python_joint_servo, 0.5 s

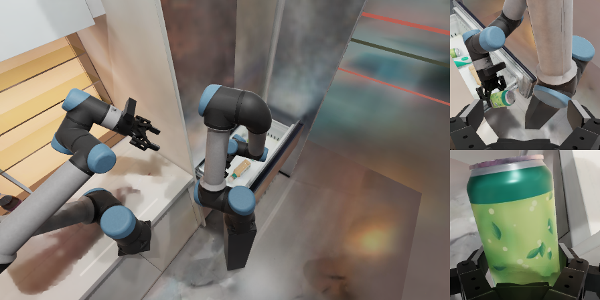R joints -209 -69 141 -117 -67 173, 273 -141 283, -38 66 -65, 61 71 35, 66. L joints -228 -135 122 -111 -122 29, 194 44 758, -7 -70 -71, -99 -1 11, 84. Camera -386 -110 1381, 61 -11 -78, -18 -98 0
right.servo_j([-3.651, -1.196, 2.453, -2.036, -1.173, 3.022])
right.gripper.move(0.066)
left.servo_j([-3.972, -2.350, 2.137, -1.940, -2.126, 0.510])
left.gripper.move(0.084)

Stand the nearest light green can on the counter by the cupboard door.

right.servo_j([-3.661, -1.425, 2.673, -1.701, -1.076, 3.388])
right.gripper.move(0.026)
